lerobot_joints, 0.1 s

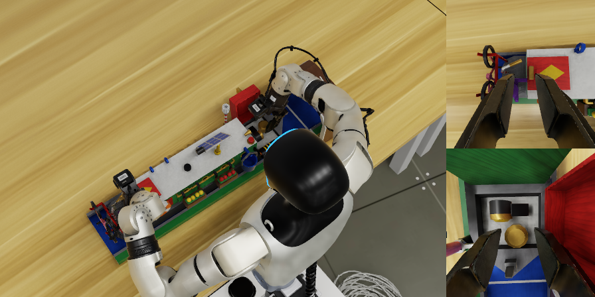R joints -47 -44 55 51 10 -8 68, 312 -195 57, 2 39 -92, 100 -5 0, 40. L joints -19 49 -4 -14 -102 73 59, 310 203 150, 59 -2 -81, -6 -100 -1, 24. Camera -308 417 1554, 37 -29 -88, -62 -79 0
{"right_j1.pos": -46.6, "right_j2.pos": -44.2, "right_j3.pos": 55.3, "right_j4.pos": 50.9, "right_j5.pos": 9.6, "right_j6.pos": -8.1, "right_j7.pos": 67.9, "right_grip.pos": 50, "left_j1.pos": -19.4, "left_j2.pos": 49.5, "left_j3.pos": -3.6, "left_j4.pos": -14.3, "left_j5.pos": -102.4, "left_j6.pos": 72.7, "left_j7.pos": 58.7, "left_grip.pos": 29}

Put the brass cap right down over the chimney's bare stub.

{"right_j1.pos": -46.0, "right_j2.pos": -44.3, "right_j3.pos": 55.6, "right_j4.pos": 50.7, "right_j5.pos": 9.3, "right_j6.pos": -8.1, "right_j7.pos": 67.3, "right_grip.pos": 51, "left_j1.pos": -19.4, "left_j2.pos": 49.5, "left_j3.pos": -3.6, "left_j4.pos": -14.3, "left_j5.pos": -102.4, "left_j6.pos": 72.7, "left_j7.pos": 58.7, "left_grip.pos": 29}
